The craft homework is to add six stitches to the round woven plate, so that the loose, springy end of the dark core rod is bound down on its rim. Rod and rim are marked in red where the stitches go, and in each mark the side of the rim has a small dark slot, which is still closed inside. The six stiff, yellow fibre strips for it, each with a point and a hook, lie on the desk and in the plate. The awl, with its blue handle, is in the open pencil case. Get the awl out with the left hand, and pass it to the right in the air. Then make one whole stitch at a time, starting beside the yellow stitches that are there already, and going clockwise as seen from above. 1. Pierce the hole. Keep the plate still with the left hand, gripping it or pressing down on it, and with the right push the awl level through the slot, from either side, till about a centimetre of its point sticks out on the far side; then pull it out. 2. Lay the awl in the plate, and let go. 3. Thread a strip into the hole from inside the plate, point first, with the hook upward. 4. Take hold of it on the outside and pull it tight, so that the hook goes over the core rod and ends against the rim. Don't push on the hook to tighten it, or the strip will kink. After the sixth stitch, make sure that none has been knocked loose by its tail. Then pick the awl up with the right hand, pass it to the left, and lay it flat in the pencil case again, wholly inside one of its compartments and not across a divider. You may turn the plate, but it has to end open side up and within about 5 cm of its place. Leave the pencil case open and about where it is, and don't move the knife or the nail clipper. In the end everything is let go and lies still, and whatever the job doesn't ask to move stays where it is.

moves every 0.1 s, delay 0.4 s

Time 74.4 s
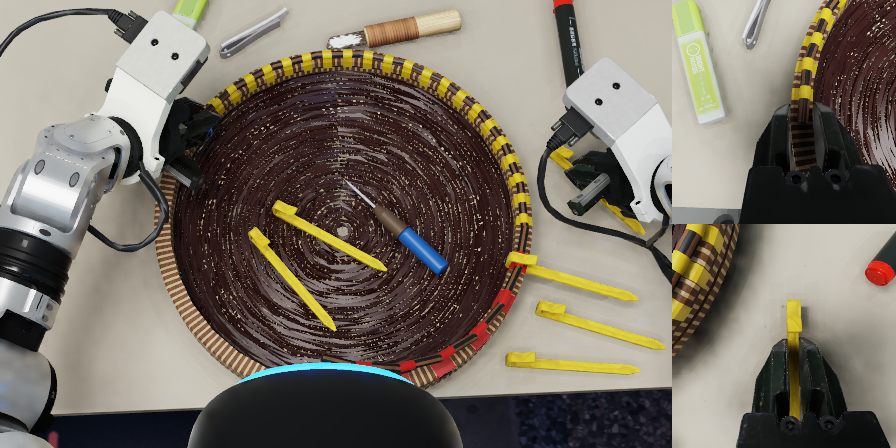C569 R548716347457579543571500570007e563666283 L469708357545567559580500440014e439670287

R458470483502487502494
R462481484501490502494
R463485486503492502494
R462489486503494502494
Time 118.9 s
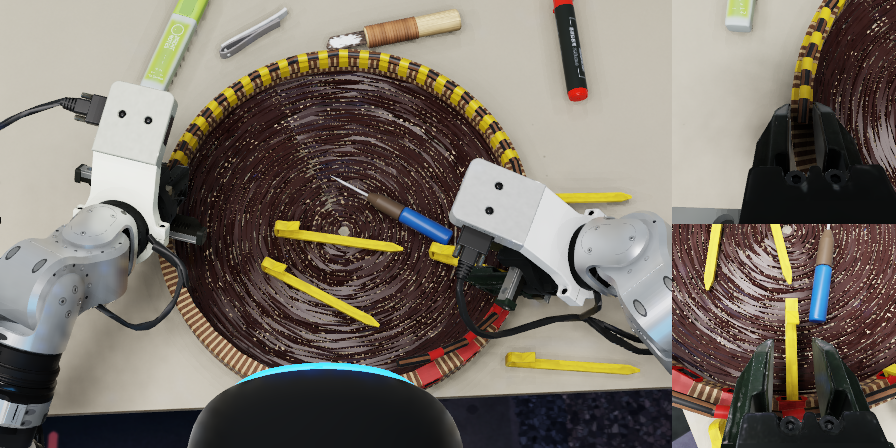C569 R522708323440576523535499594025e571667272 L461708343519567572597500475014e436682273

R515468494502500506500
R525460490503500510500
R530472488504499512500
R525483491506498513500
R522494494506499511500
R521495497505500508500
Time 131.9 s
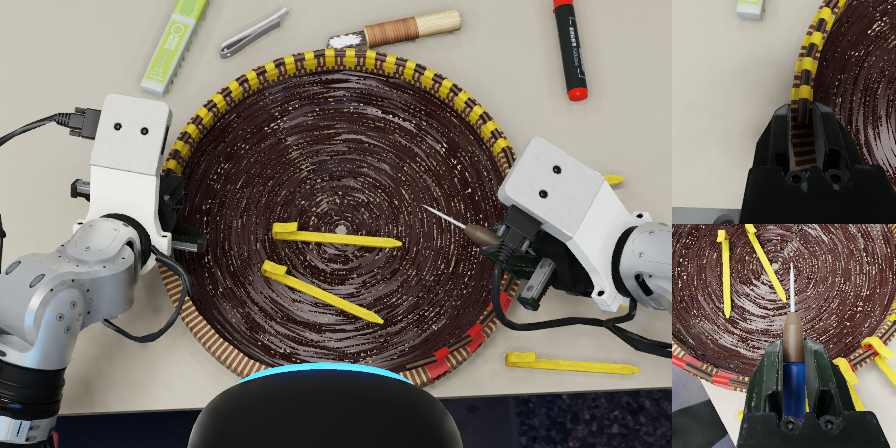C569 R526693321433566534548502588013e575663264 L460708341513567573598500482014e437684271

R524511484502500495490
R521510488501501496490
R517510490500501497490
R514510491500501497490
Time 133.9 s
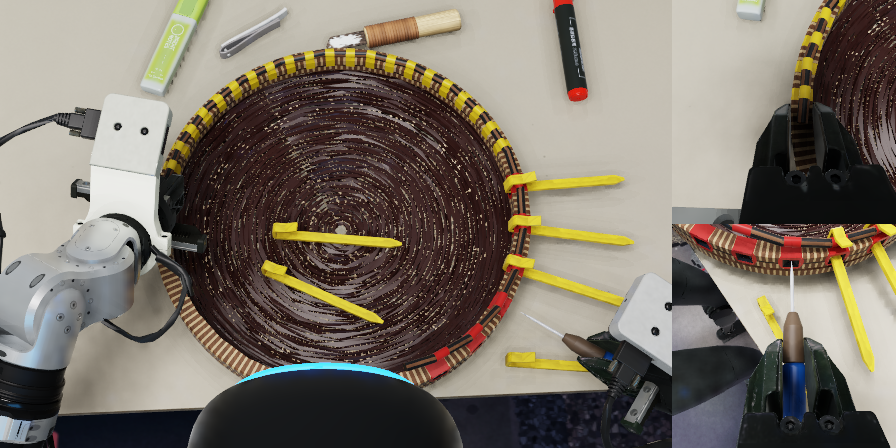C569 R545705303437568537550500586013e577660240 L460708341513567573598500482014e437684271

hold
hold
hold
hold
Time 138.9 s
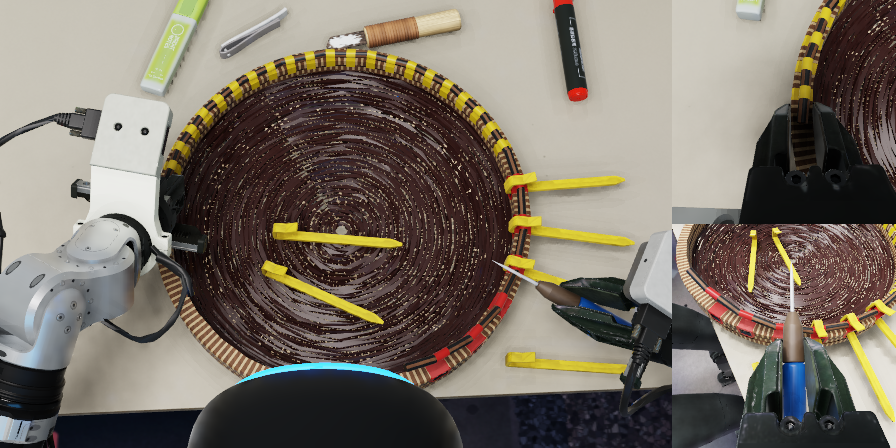C569 R536692311420548536540498592013e577663248 L460708341513567573598500482014e437684271

R473504527497502497490
R484508518496503496490
R484508519496502496490
R481506523497502496490
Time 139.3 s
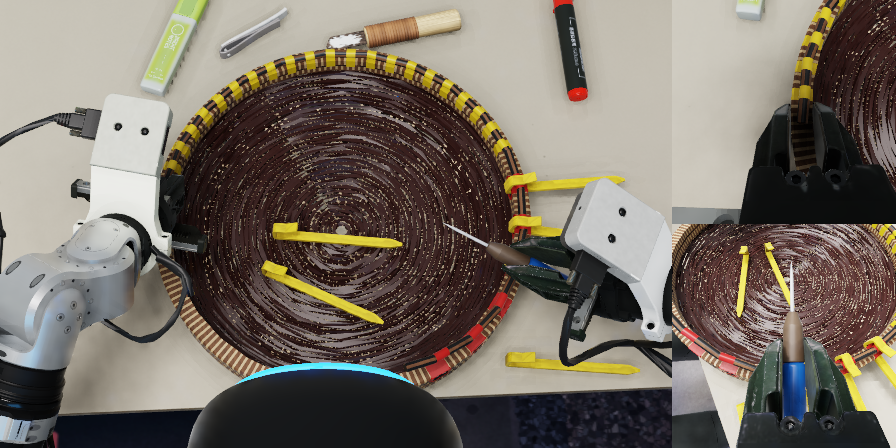C569 R527692319420550534538499592013e576665258 L460708341513567573598500482014e437684271

R474503530498502496490
R485506520498502496490
R486511520497503495490
R482513524497504495490
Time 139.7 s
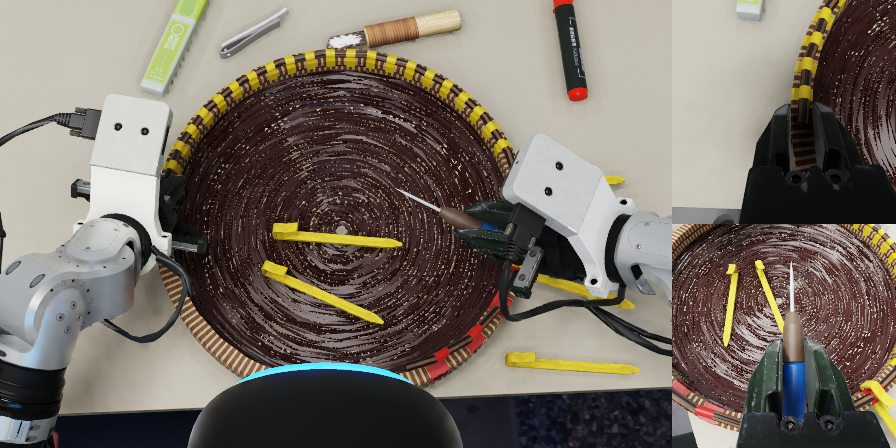C569 R518692326422553532538500592013e572668268 L460708341513567573598500482014e437684271

R479511525498503495490
R490524518497506493490
R499532511496508492490
R500532507497508492490
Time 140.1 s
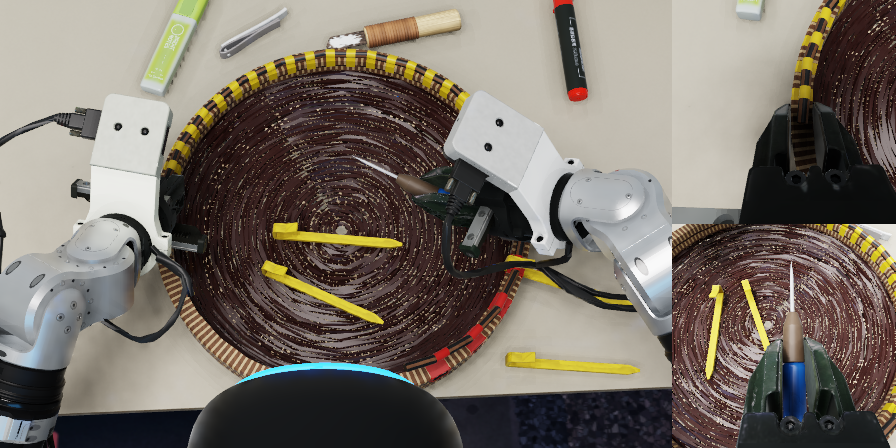C569 R510694334424556532539501592013e566669278 L460708341513567573598500482014e437684271

R502524506498506493490
R502520505499504495490
R502517504499503496490
R502514504500503497490
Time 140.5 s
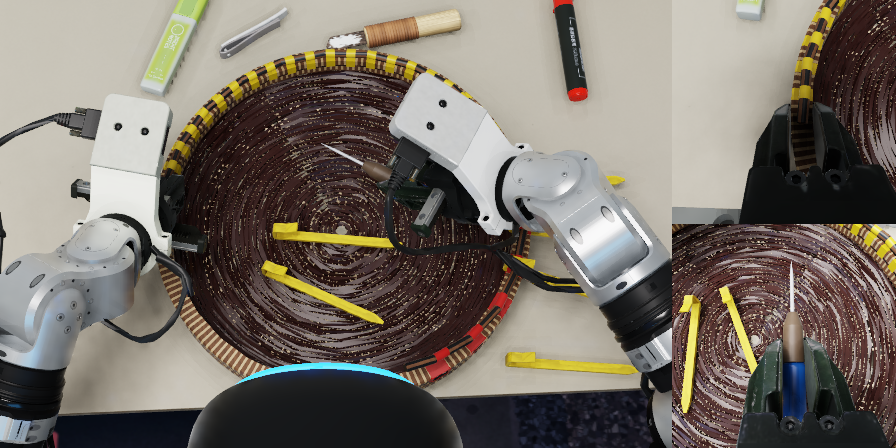C569 R505702339429563533544502590013e559671283 L460708341513567573598500482014e437684271

R501511503500502498490
R501509503501502498490
R500507503
R500505503501502498490
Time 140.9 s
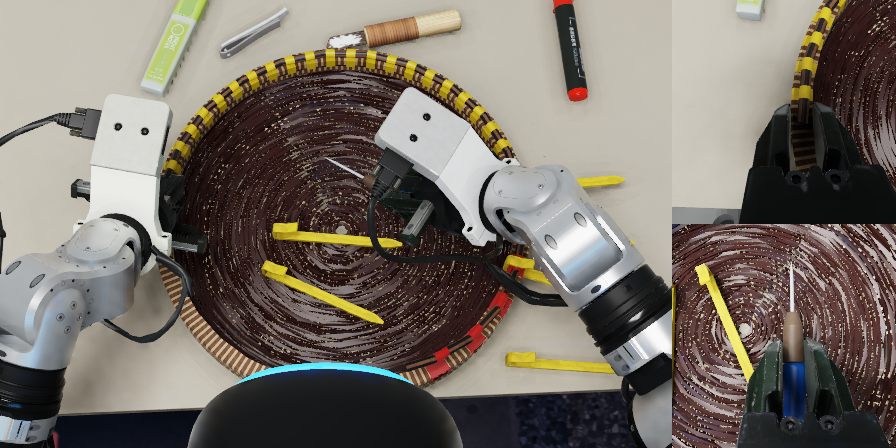C569 R505710339435568534548502588013e556674284 L460708341513567573598500482014e437684271

R500505504
R501506503
R501505503501500499516
R500501503501500500516
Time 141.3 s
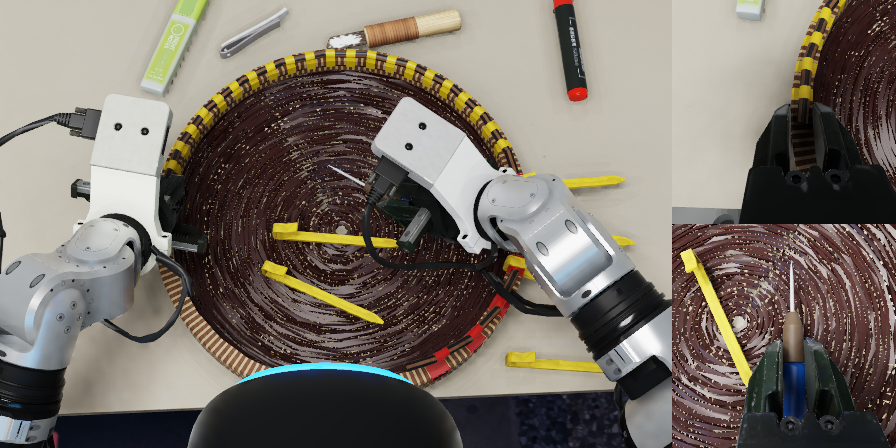C569 R505714339437569535550502587013e555675283 L460708341513567573598500482014e437684271

R500499503501500500513
R500499502
hold
hold
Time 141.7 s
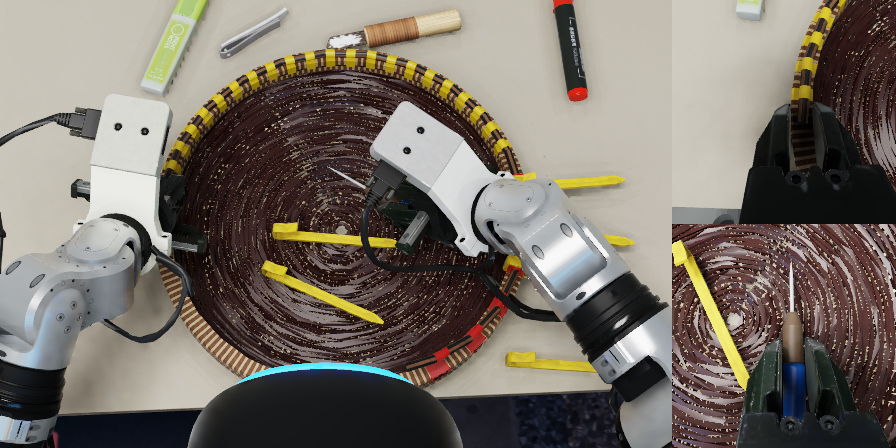C569 R506716339438570536551501586020e555675283 L460708341513567573598500482014e437684271

hold
hold
hold
hold
hold
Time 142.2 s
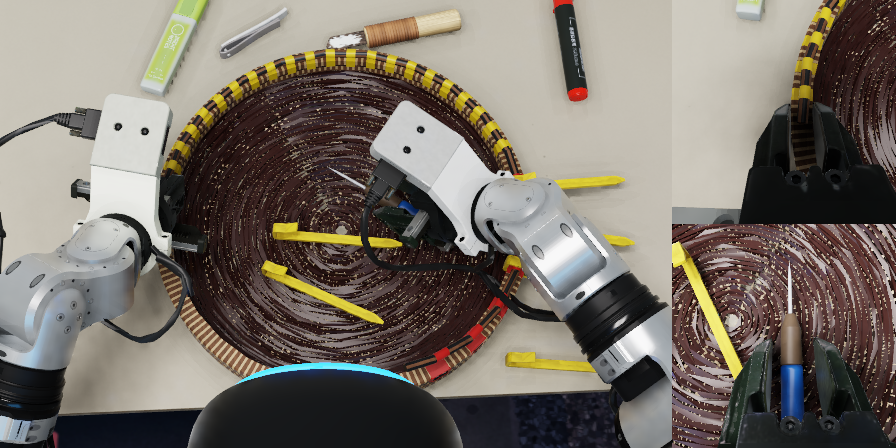C569 R506716340438569536551501586027e555675283 L460708341513567573598500482014e437684271

R501490499 L500500500500500500520
R502481497 L500500500500500500520
R507469492500500499500 L501498502501500499516
R511463488 L501493506503501499500
R514461486499500499500 L501492506
R515464482499498499500 L503491511502505500500
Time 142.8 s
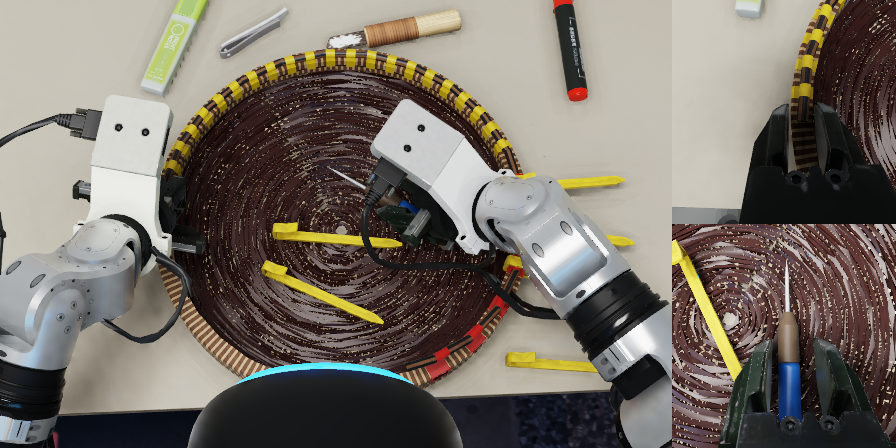C569 R506715340439570536551501586027e555675283 L460709341513568572598501482024e437684271

R518467479 L504490516502508500500
R520469478499497499500 L503491519502510500500
R522478474500494501500 L504494520502512500500
R526486471501492503500 L505495521502513500500
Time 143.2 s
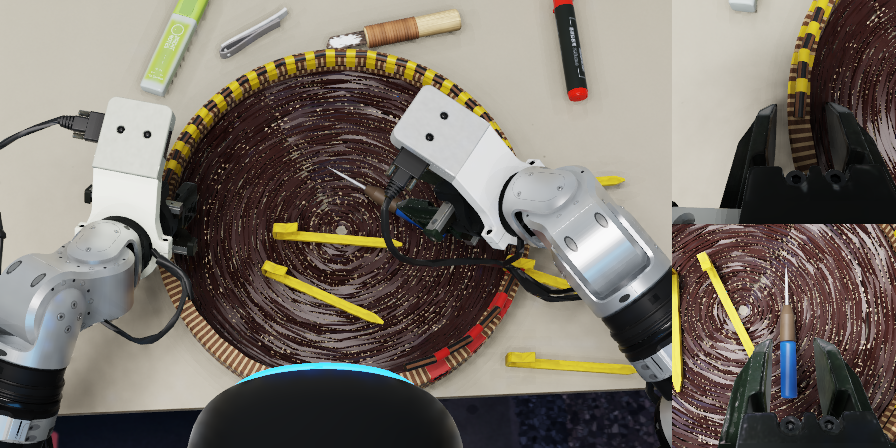C569 R511703336441572536551499586027e561670282 L461709341515569571598499480033e436683271

R527490470502490504500 L506496521502514500500
R524492473503488503500 L505497517502511500500
R524496474503486502500 L503497514502508501500
R523499477503487501500 L502496512502506500500
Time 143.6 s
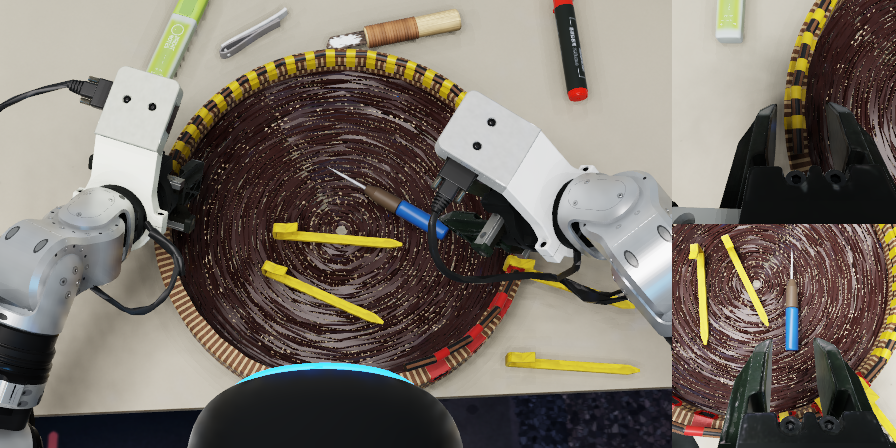C569 R520695329441574533548499588027e569664277 L463708346525568569594499467033e435678276

R524505479502486497500 L500494510503504500500
R525511480501486493500 L499493507503501500500
R523512483500488492500 L498492506503500501500
R521513484499489493500 L499491506503500500500
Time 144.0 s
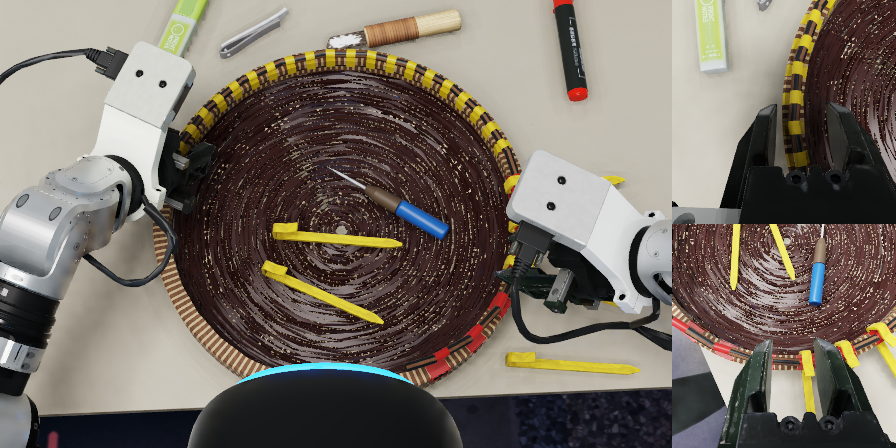C569 R529695318435572524536501593027e576660265 L465709350534569564589498455033e435674280

R519512486499491494500 L499491505503500500500
R518512486499492494500 L498491505503500500500
R515510488499493494500 L499492505503500500500
R513508490499494495500 L500493504
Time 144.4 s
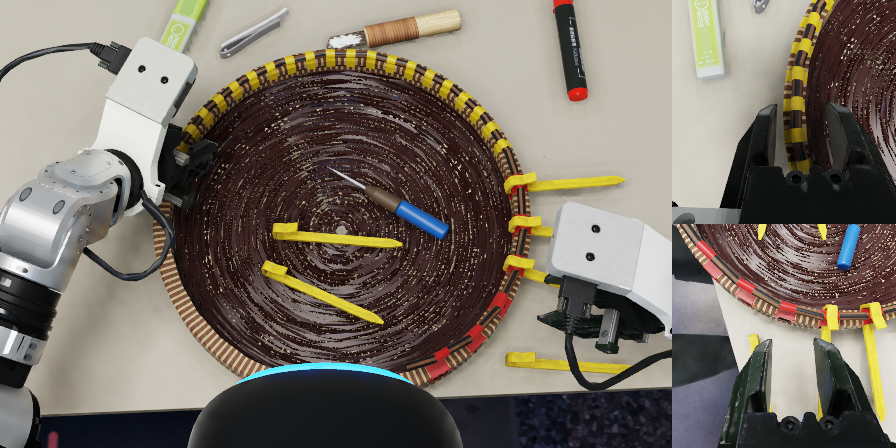C569 R536699311437576514521499598027e578656259 L466709351536569563588498453033e435673281

R510506493498497497500 L500496503
R509506493498498497500 L500498501
R508505493498498497500
R509506493499497497500
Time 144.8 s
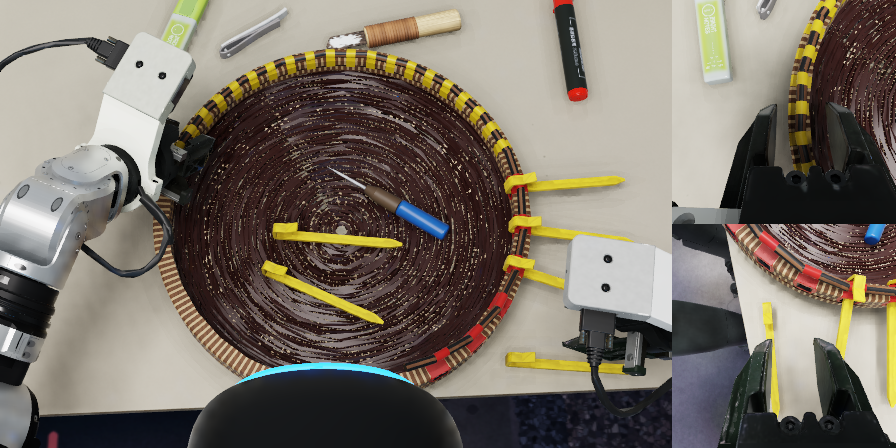C569 R541702307441580508511498599027e579655257 L465708352535568564588499453033e435673282

R509506493499498497500
R510506493498498497500
R508504494498499498500
R506503496
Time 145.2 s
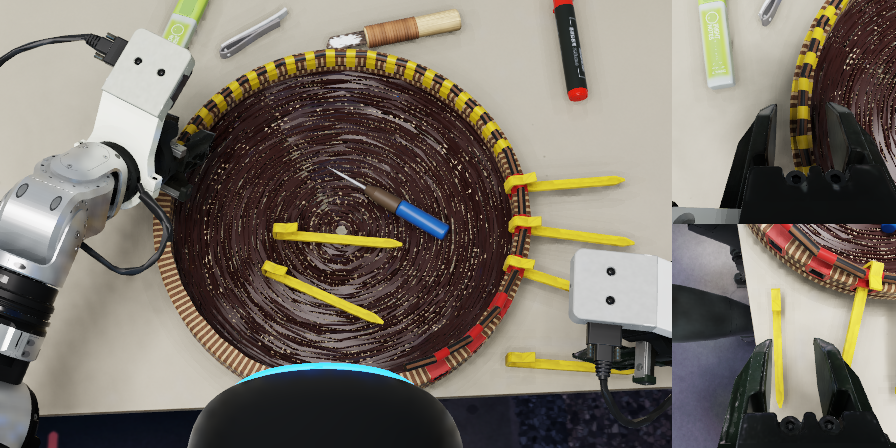C569 R543704305443582505507499600027e579655257 L465707352535567565588499453033e435673282

R504501497
R504501498
R504501498
R503501498
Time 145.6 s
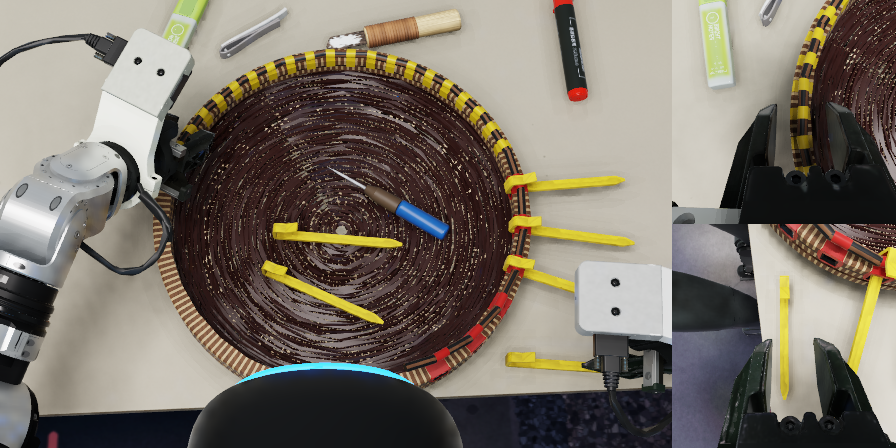C569 R545705303444583503504499600027e579655256 L465707352535567565588500453033e435673282

R502500498
R501500500
hold
hold
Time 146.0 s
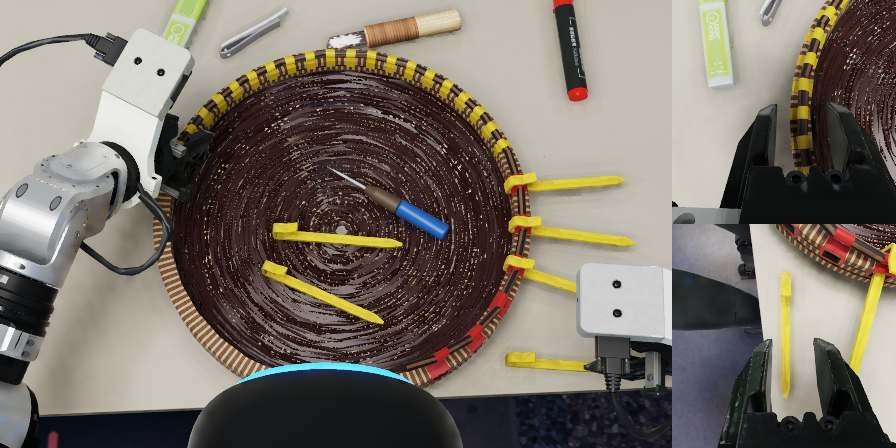C569 R545706303445583503504500600027e579654256 L465707352535567565588500453033e435673282

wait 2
R496506500 L500502500
R493511499 L500504501
R489522499 L500505501
R486528498 L500508501
R486527498 L501506500
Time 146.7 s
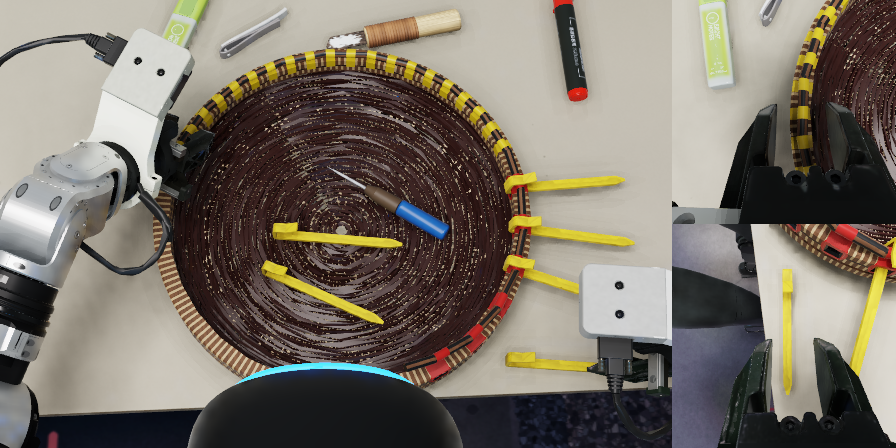C569 R546706303445583502505500600027e579655256 L465707352535567565588500452033e435673282

R490522498 L500505500
R492515499 L500504499
R494512500 L500504499
R497508500 L501503500
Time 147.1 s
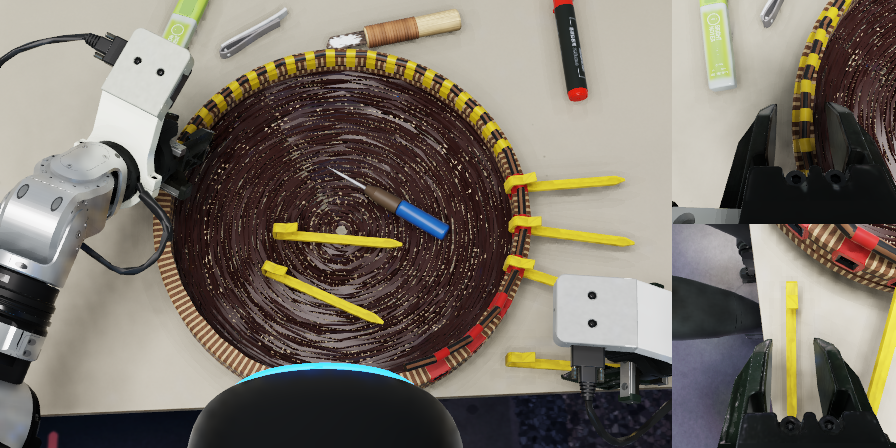C569 R541712302444583502505501600027e578660257 L465707353535567565588500453033e435673282

R499506500 L500503499
R501505498500500498473 L500503499499500500467
R501505498500500498472 L501501500500500500467
R502505499500501498484 L500501500500500500480
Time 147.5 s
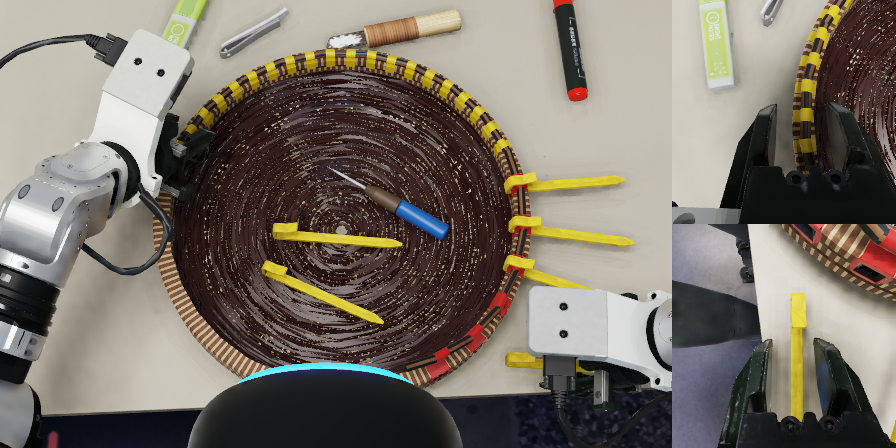C569 R538717302444583502504501600027e577663258 L465708353536567565588500452033e436673282

R502505499499501499494 L500501500500500500486
R502505499499501499494 L500501500500500500486
R502505498499501498494 L500501500500500500486
R501497498
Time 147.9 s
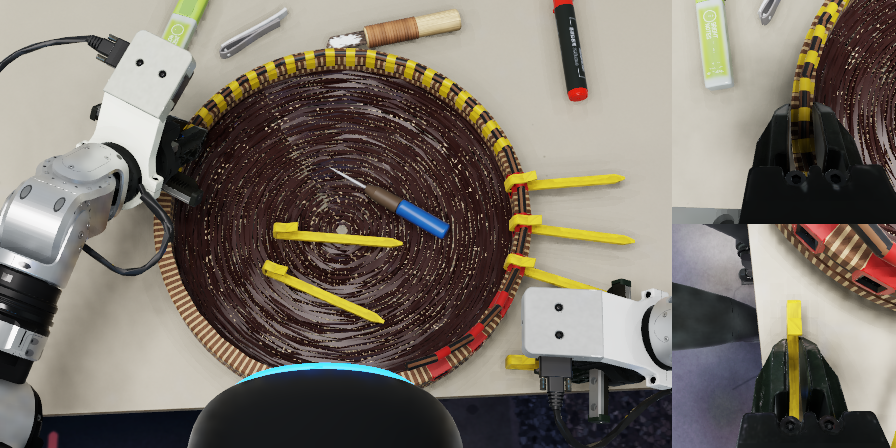C569 R537717302444583501503500600007e577664258 L465708353536567565588499452014e436673282

R501490498499501499494
R499476500499502502494
R493462503501501506494
R491459504501501507494
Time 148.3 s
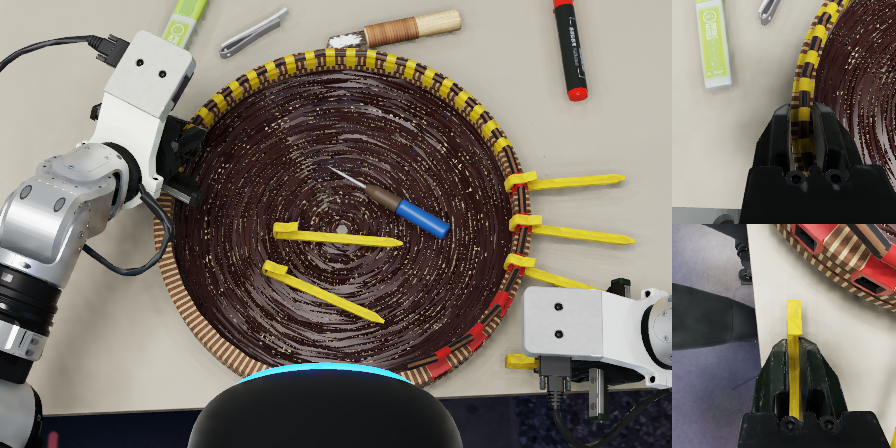C569 R537717302444583502503500600007e577663258 L465708353536567565588499452014e436673282

R488459506501502508494
R486458507501504508494
R485459508501504508494
R477469514501507506494
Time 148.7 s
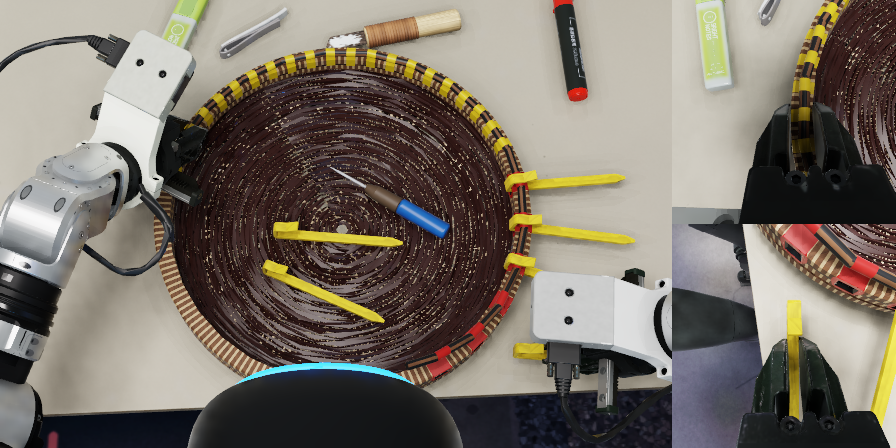C569 R538710303443582503507500600007e578659258 L465708353536567565588499452014e436673282

R470479520501511504494
R469489519500512503494
R471499516497513500494
R470504518497514498494
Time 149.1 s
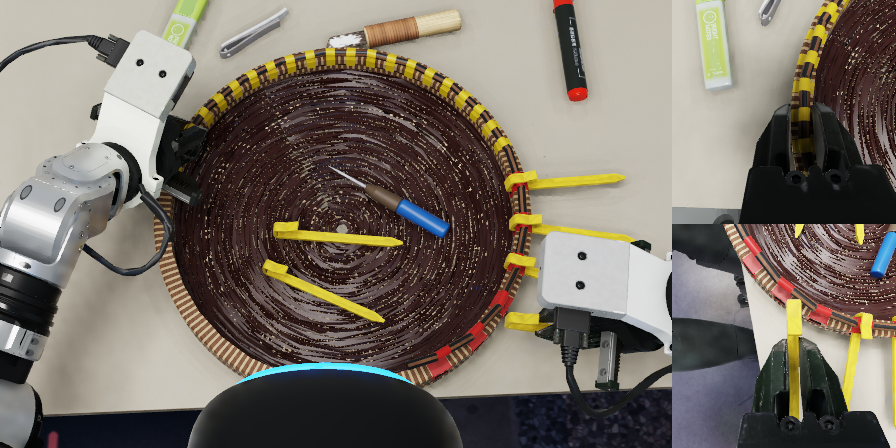C569 R533697306437577507511500599007e578655259 L465708353536567565588499452014e436673282

R468507520497514496494
R473511518495514494494
R479512515495512493494
R485512514496511493494
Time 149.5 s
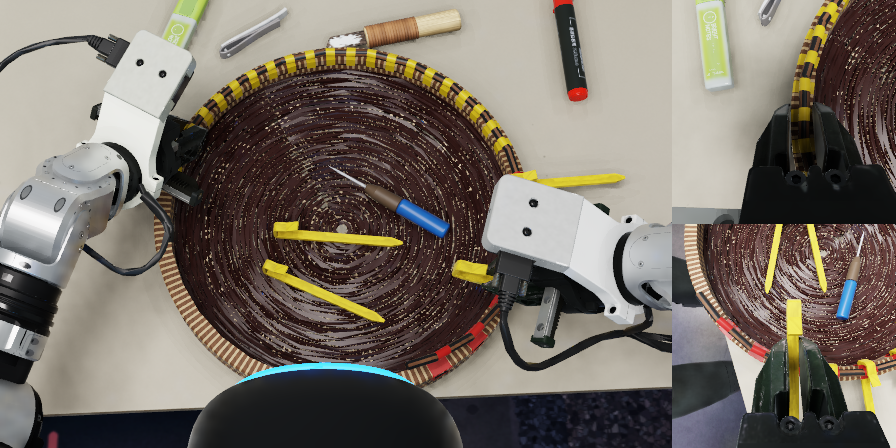C569 R522692314435574517525499597007e575659268 L465708353536567565588499452014e436673282

R489509512497508493494
R491506510499506495494
R495503507500504496494
R495502506500503497494
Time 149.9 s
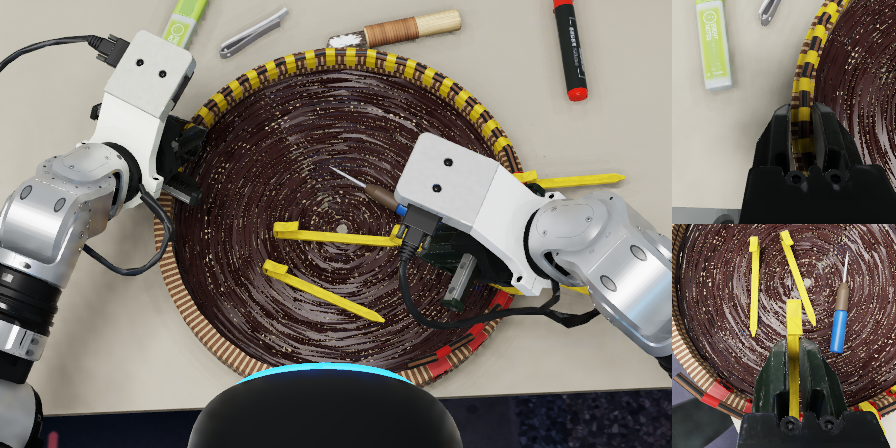C569 R511694320442578523539502592007e566665281 L465708353536567565588499452014e436673282

R494500508501503498494e494494508
R493500508501503498494e494493509
R491500505500502499494
R490500505500502499494
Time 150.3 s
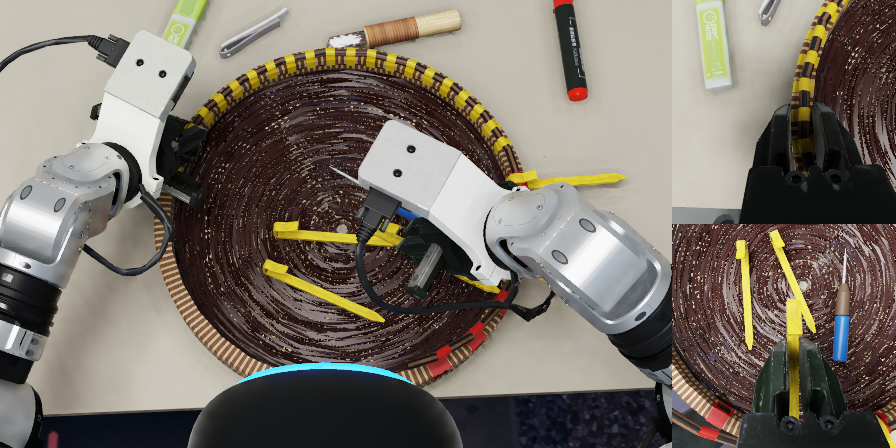C569 R508697322448582524545503589007e559667286 L465708353536567565588499452014e436673282

R491500505500502498494
R495498505
R497497504e500493504
R499496503e503493502
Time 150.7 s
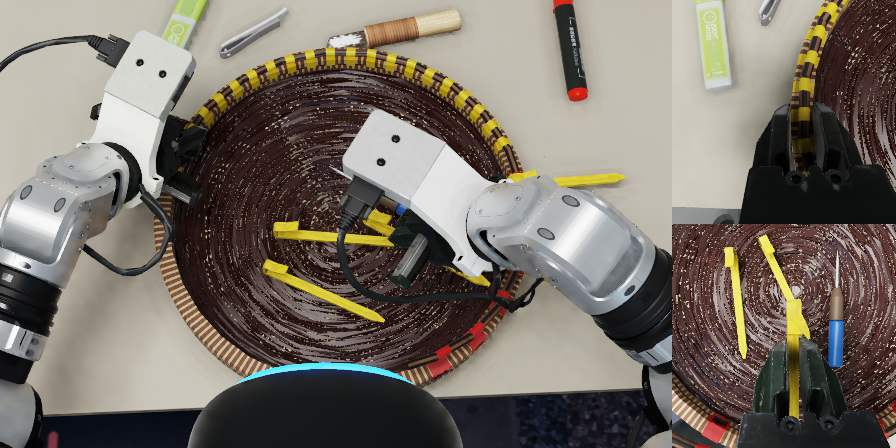C569 R506698325451583526548502587007e557666288 L465708353536567565588499452014e436673282

R497496501
R495496501
R496496502
R497496502
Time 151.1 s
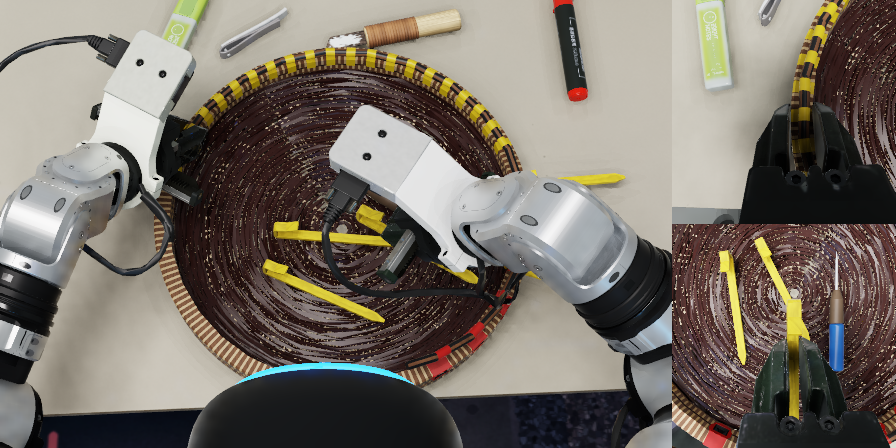C569 R506699326454585526551501586007e555666290 L465708353536567565588499452014e436673282

R498497501
hold
hold
hold
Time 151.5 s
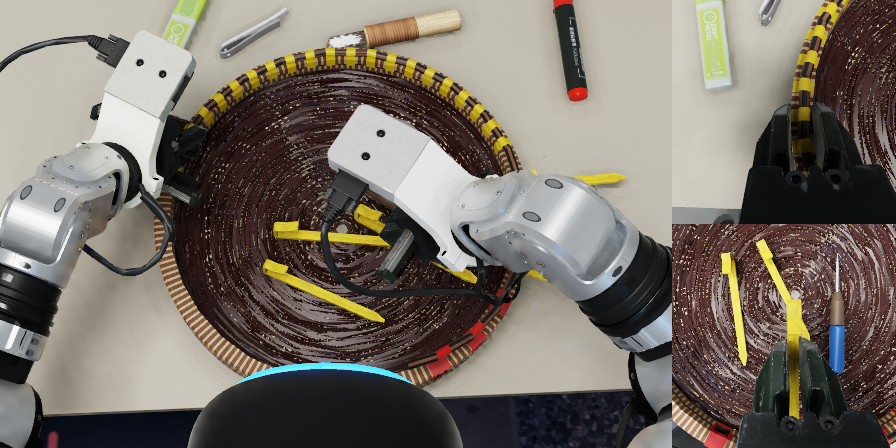C569 R505698326453584526550501587007e555665290 L465708353536567565588499452014e436673282

hold
R500505501
R501510501
R503520502501501501494
R506529503
R507526502e511504490
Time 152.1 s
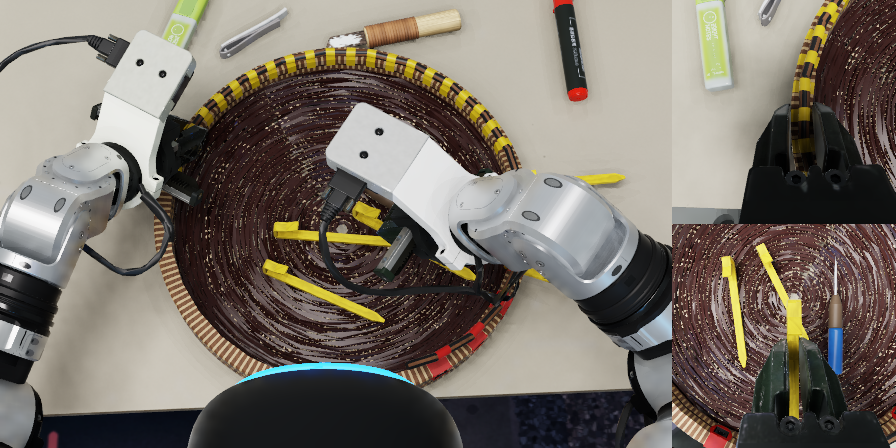C569 R505698326453584526550501587007e555666290 L465708353536567565588499452014e436673282

R508519501502500500494e511500492
R510511497
R509507493
R510502492
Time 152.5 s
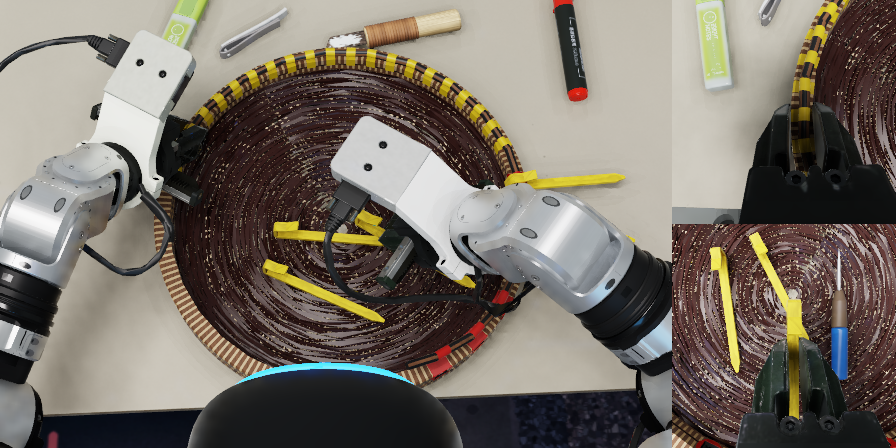C569 R505704326452583528551500586007e557667288 L465708353536567565588499452014e436673282

R511501492
R513500491
R514500490
R513501492
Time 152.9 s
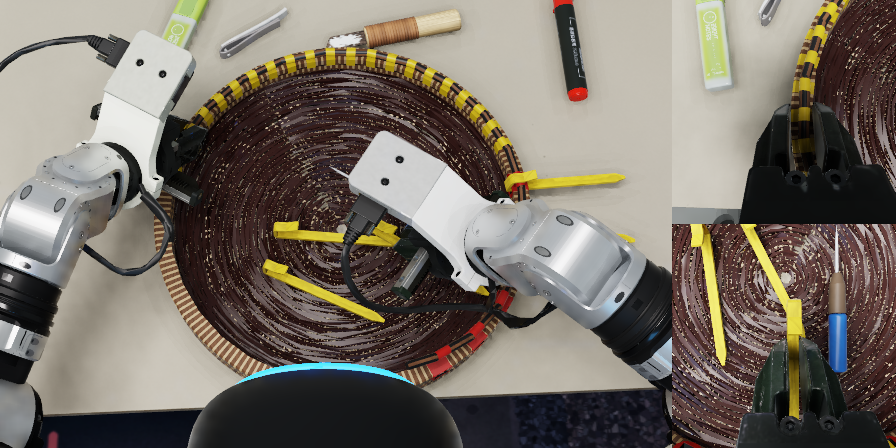C569 R509708326453583529551498586007e561667285 L465708353536567565588499452014e436673282

R512501493
R513502493
R515503493
R510501495
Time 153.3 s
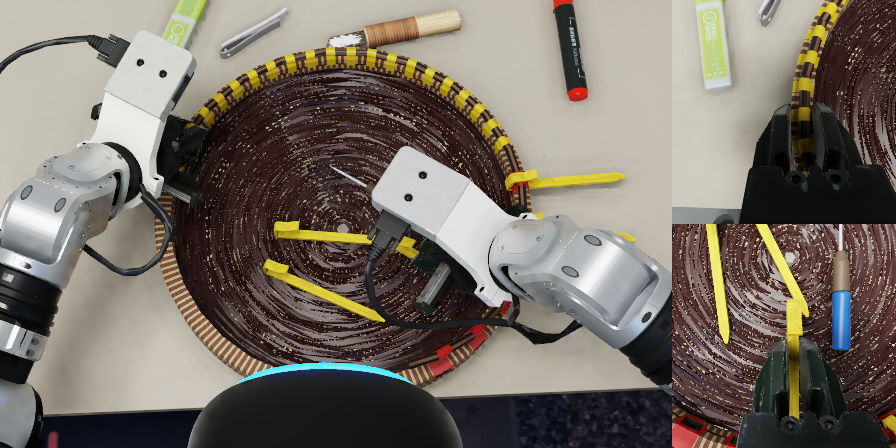C569 R512708323452582529550499587007e565666281 L466708353536567565588499452014e436673282

R506500497
R506500496
R507500496
R509501495
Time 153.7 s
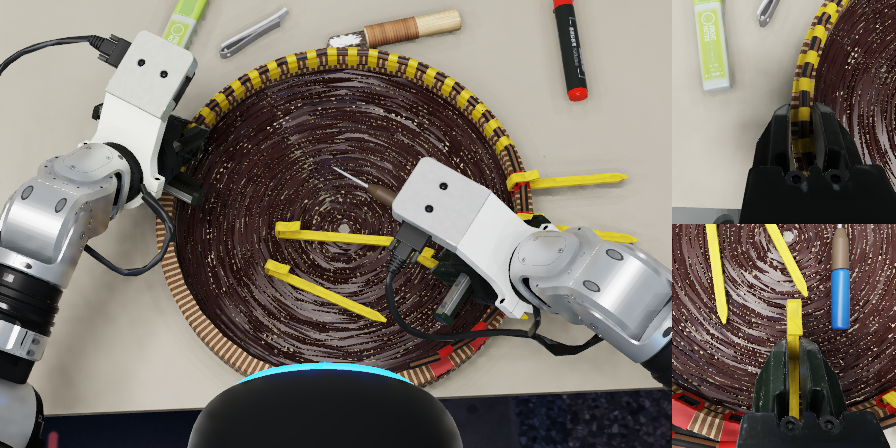C569 R516708321453583529550499586007e568665279 L466708353536567565588499452014e436673282

R507501496
R504501498
R502501499
R502501499
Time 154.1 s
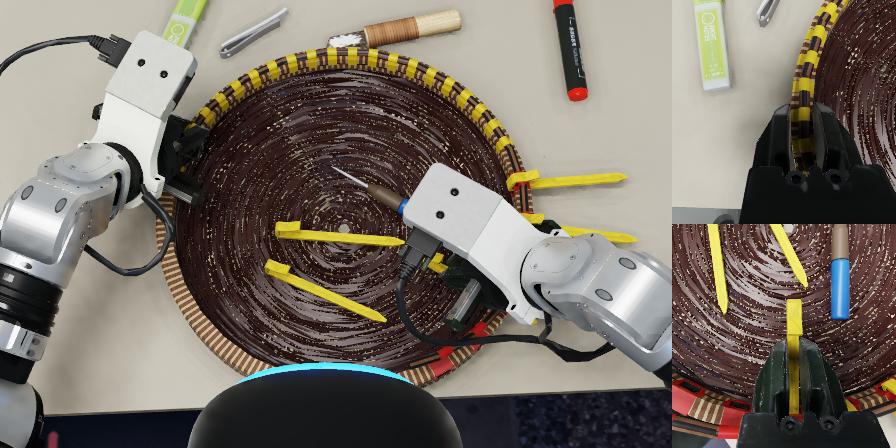C569 R518708320452583529550499586007e569664277 L466708353536567565588499452014e436673282

R503501499
R503501499
R502501499
hold
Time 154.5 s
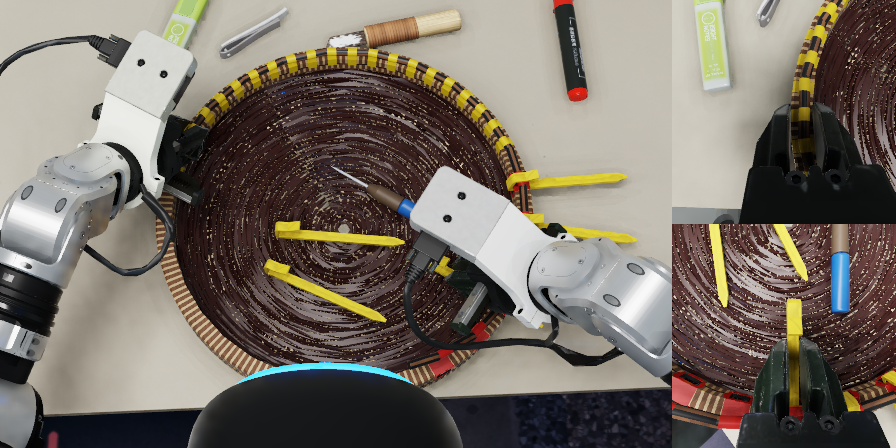C569 R519708319452583529550499586007e570664276 L466708353536567565588499452014e436673282

hold
hold
hold
hold
R500500500500500500520
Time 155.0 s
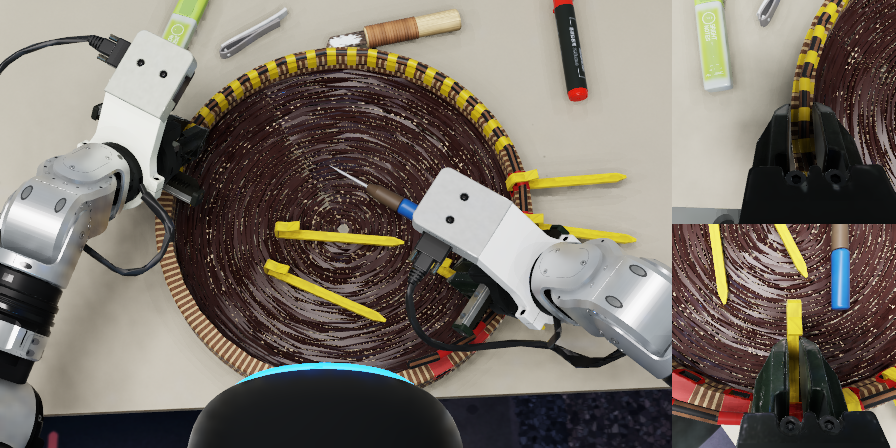C569 R520708319452583529551499586007e570664276 L466708353536567565588499452014e436673282

R500500500500501500520
R500500500500501500516
hold
hold
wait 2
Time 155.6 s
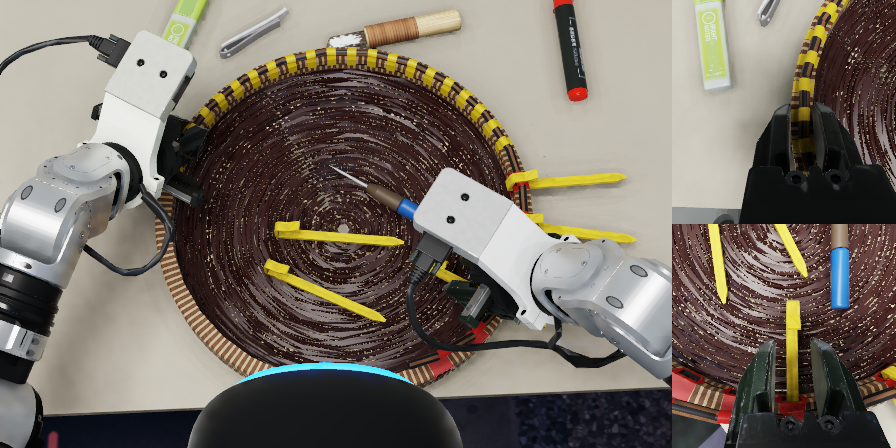C569 R520708319452583529551499586024e570664276 L466708353536567565588499452014e436673282

R499493500
R499486500501501501500
R500477501503504505500
R501471502506508508500
R506473498508509511500
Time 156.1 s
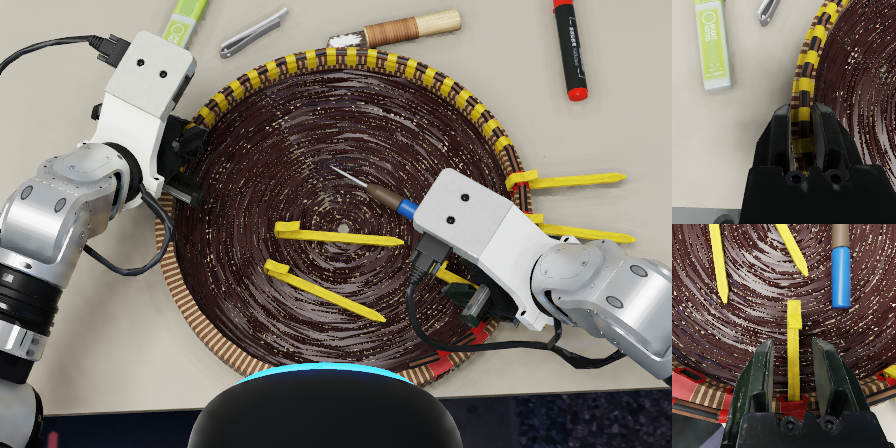C569 R520708319452583529551499586025e570664275 L466708353536567565588499452014e436673282

R510476495510508513500
R520483491512504515500
R522485490514501516500
R516486496513498511500
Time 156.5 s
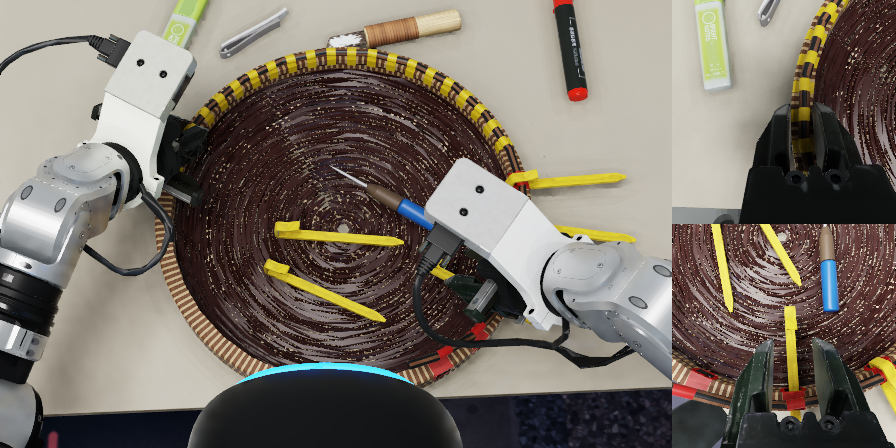C569 R520701319449579534556500583025e572663272 L466708353536567565588499452014e436673282

R512485500513495508500
R514492498509494505500
R519501494505495503500
R515499496505495502500
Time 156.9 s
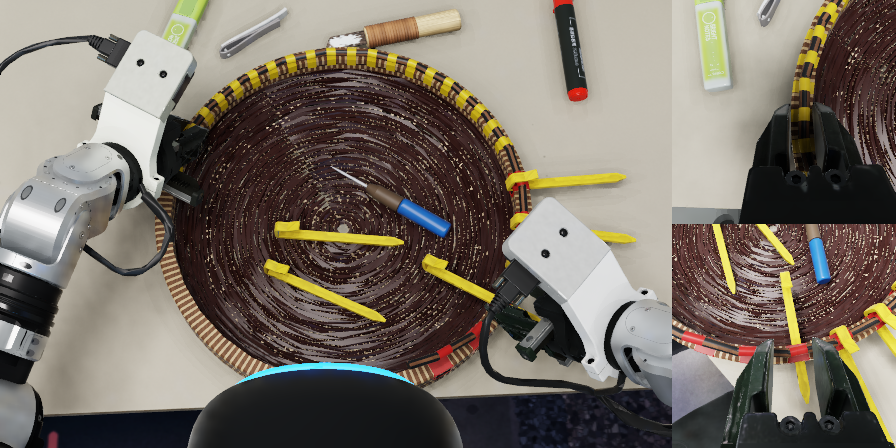C569 R528700313442568544563504578025e578660256 L466708353536567565588499452014e436673282

R513500496504495502500
R511502496502496501500
R509503496501496500500
R508504495500497500500
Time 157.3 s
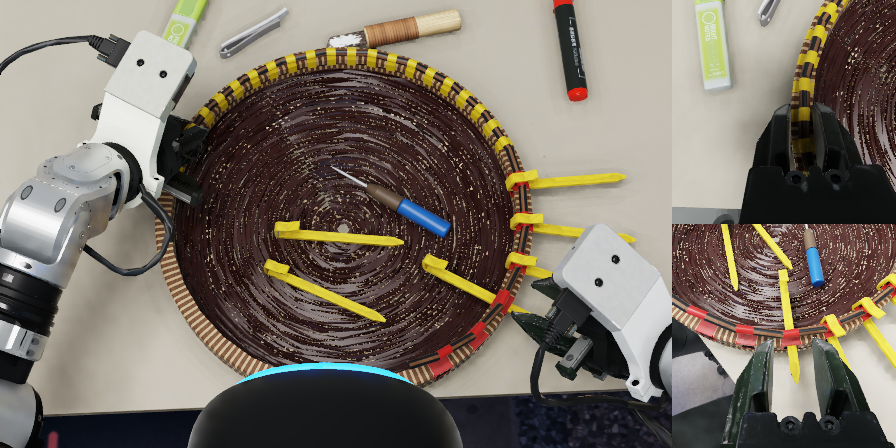C569 R533698311434560546558501581025e579658248 L466708353536567565588499452014e436673282

R508505495500497500500
R508505495500497500500
R507504496
R505503497
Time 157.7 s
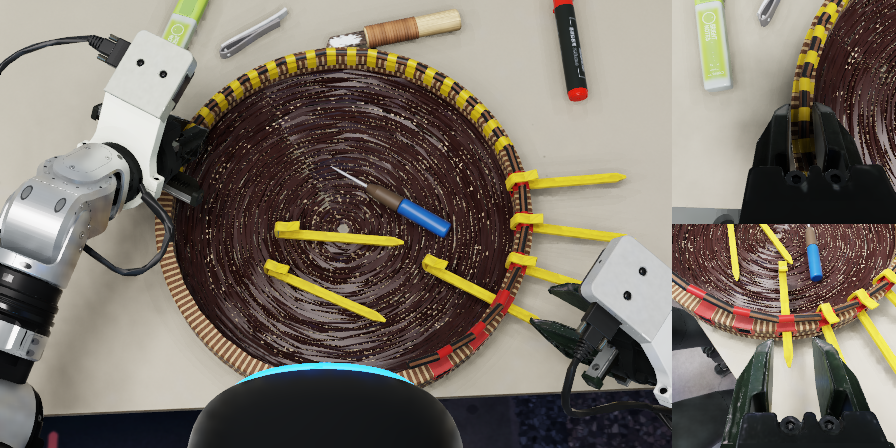C569 R536698310431557544554500584025e579658246 L466708353536567565588499452014e436673282

R503502498
R502502499
R501502499
R501502499
